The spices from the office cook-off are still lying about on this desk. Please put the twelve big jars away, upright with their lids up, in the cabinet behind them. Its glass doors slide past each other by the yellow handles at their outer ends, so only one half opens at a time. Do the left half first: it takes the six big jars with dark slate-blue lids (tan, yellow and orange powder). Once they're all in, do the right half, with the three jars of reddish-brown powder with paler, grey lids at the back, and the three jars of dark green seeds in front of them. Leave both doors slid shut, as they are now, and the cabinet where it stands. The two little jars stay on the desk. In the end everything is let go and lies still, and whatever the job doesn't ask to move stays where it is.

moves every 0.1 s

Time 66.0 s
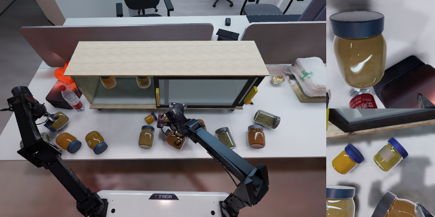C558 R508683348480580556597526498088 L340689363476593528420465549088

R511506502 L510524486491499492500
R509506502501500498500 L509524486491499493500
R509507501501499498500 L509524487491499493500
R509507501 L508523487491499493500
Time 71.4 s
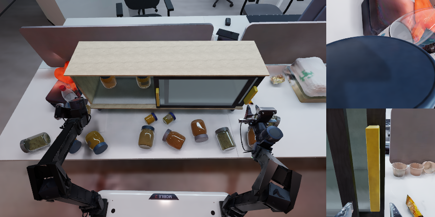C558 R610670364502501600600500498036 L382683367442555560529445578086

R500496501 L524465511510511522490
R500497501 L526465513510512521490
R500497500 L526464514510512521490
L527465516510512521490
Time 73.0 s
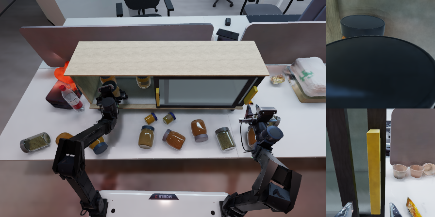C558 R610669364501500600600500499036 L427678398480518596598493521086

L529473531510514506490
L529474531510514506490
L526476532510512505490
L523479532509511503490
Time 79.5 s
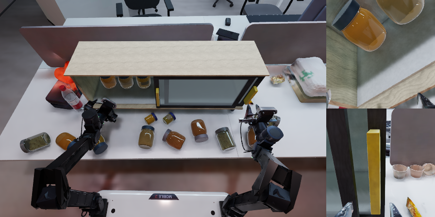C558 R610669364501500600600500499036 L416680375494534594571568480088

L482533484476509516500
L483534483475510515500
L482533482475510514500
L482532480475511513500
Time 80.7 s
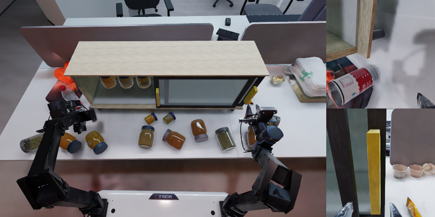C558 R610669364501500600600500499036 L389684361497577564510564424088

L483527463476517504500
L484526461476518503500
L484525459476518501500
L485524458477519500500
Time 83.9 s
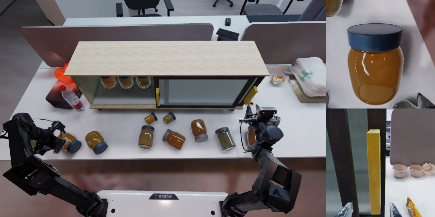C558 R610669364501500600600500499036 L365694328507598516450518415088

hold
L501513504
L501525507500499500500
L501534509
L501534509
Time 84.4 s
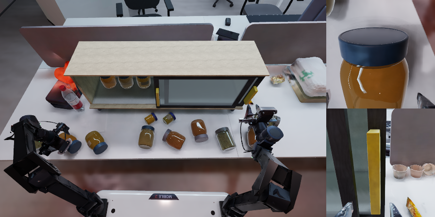C558 R610669364501500600600500499036 L366703329508598516450518415088

L500531508
L500528507
L499522506
L499517505
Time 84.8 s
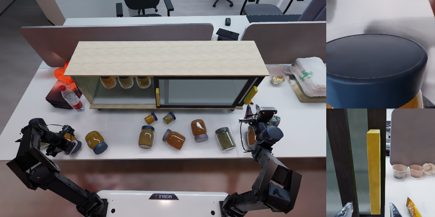C558 R610669364501500600600500499036 L366713331508598516450518415088

L499510503500499501476
L500506502500499501476
L500503501500499501478
L500501501500500501478
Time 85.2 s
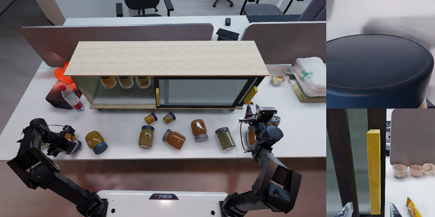C558 R610669364501500600600500499036 L366714332507598517451518415087

L500494501500500501478
L500486501
L499473505503497500490
L497462510507494499490
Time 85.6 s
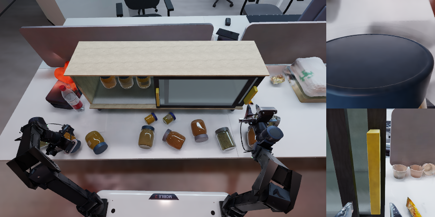C558 R610669364501500600600500499036 L366710332508598516453518414087

L500460518511488497490
L504464522514484494490
L508470524515483492490
L509472526516483492490
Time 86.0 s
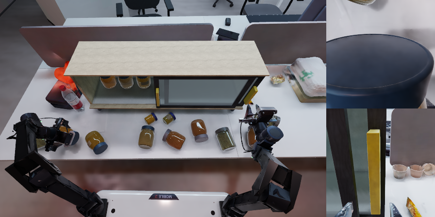C558 R610669364501500600600500499036 L367700338511595530472532409087

L510473529516483493490
L512474529517483492490
L515476528517484490490
L516475528517484490490
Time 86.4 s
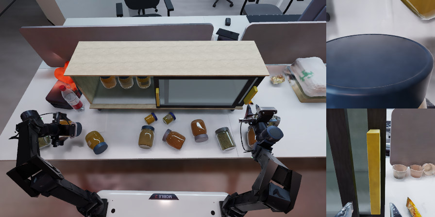C558 R610669364501500600600500499036 L372694346512588546496547412087

L517475528517484490490
L518475528518484489490
L519475528518485489490
L519474527518485489490
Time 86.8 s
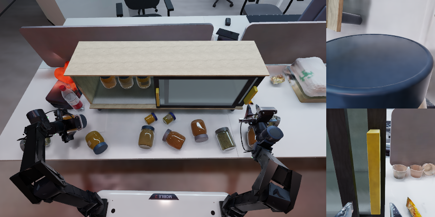C558 R610669364501500600600500499036 L379690352511579560522557421087

L519472527519486488490
L519472527520486488490
L518471527520487488490
L518470526520487488490
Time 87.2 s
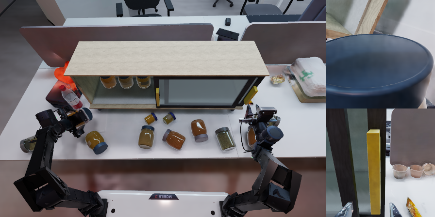C558 R610669364501500600600500499036 L387687359510567573545563436087

L517469525521487488490
L516468524521487488490
L515467524520487488490
L514465524521487488490
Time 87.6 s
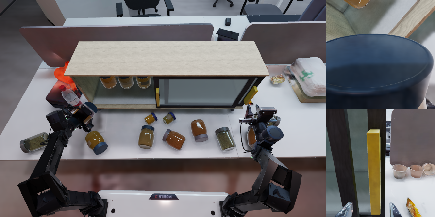C558 R610669364501500600600500499036 L394683365507554584565561455087

L514464523521488487490
L514464522521489487490
L513463521522489487490
L513462520522489486490
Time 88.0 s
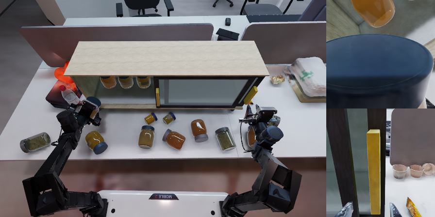C558 R610669364501500600600500499036 L400681370503542591579554472087

L512462520522489485490
L512463520522489485490
L512467520521489484490
L511468520521489483490
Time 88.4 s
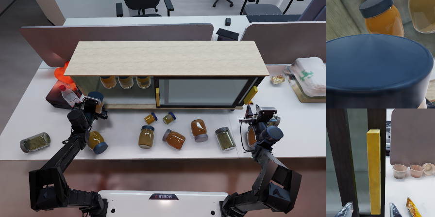C558 R610669364501500600600500499036 L407677376497527596593537492087

L511469520521490483490
L510471520521490483490
L509475523521490482490
L509477526521490481490
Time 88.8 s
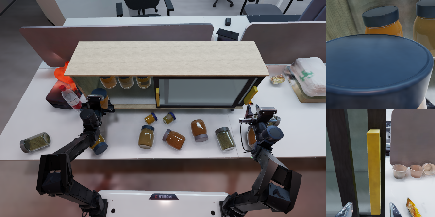C558 R610669364501500600600500499036 L411679382491519598598519505087

L504477530520491485490
L501475530519493489490
L498473524517495492490
L497473519514496496490
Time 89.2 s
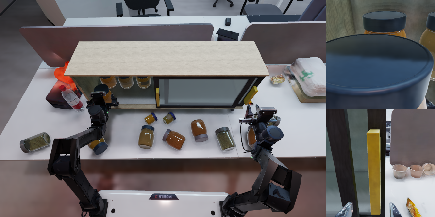C558 R610669364501500600600500499036 L413682394485511598599503515087

L497474516512498498490
L497475514511498499490
L497476512511499500490
L496477510510499500490
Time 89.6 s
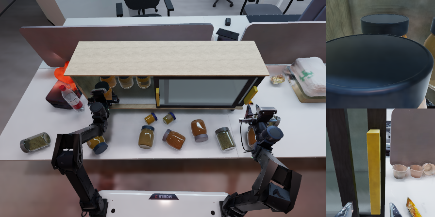C558 R610669364501500600600500499036 L413682398485509598599502515087

L497478509509499500490
L497478508509499500490
L498479508508499500490
L498480508508499500490
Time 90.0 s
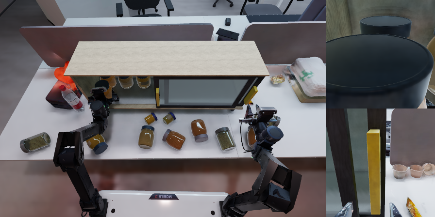C558 R610669364501500600600500499036 L412682401485508598599502515087

L498481505508499500490
L498480502508499500490
L498480501508499500490
L498480501508499500490
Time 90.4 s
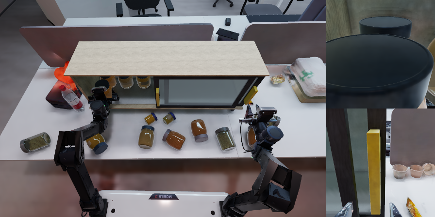C558 R610669364501500600600500499036 L412682402485508598599502515087

L498480501508499500490
L498480501507499500490
L499481501507499500490
L499483501506499500490
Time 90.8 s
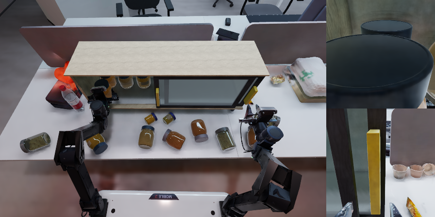C558 R610669364501500600600500499036 L412681402484506599599502516087

L499485500505499500490
L500491500
L500495500
L500496500
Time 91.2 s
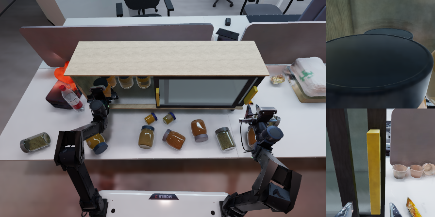C558 R610669364501500600600500499036 L411679402483502599599501517087

L500497500
L500498500
hold
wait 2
L500506500
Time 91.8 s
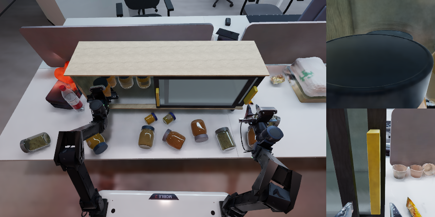C558 R610669364501500600600500499036 L411678402483502599599501517087

L500513501
L500517501
L500522500
L500517499498501500514
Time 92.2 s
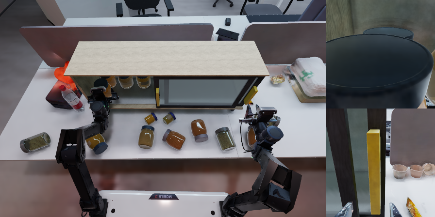C558 R610669364501500600600500499036 L411680403483500599599501517087

L500513499
L502510496
L502518492494500500500
L504526482491500500500
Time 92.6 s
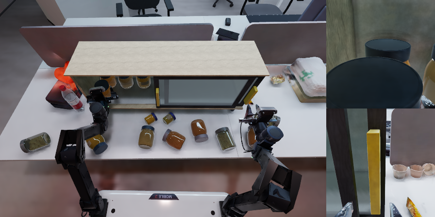C558 R610669364501500600600500499036 L411676400483494598599500517088

L504527475491500500500
L507526468490502503500
L507526464488504507500
L508525463487505510500
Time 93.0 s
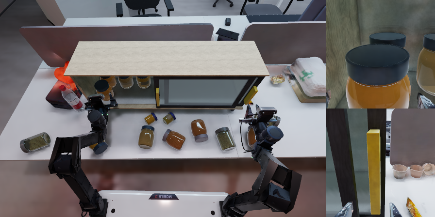C558 R610669364501500600600500499036 L412677390484495599599503516088

L507526469485507514500
L504527475483509517500
L502531479481510519500
L503534481480510520500
